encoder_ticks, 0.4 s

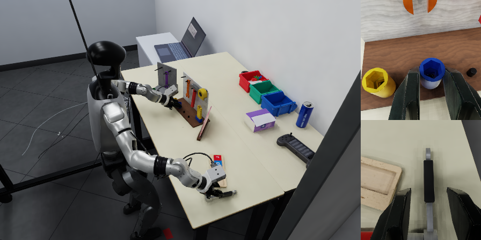R joints -17 -59 -21 35 24 40 37, 298 -445 48, 73 -9 -67, -12 -99 0, 35. L joints -34 42 -36 -8 -73 28 49, 374 139 31, 83 -1 -55, -2 -100 -1, 21. Camera -80 -961 913, 30 71 -64, 92 -39 0
1851,1376,1810,2450,2319,2506,2470,35,1656,2525,1637,1952,1212,2371,2602,21

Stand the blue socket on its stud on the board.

1841,1381,1819,2478,2312,2483,2474,36,1659,2524,1637,1953,1213,2372,2602,36
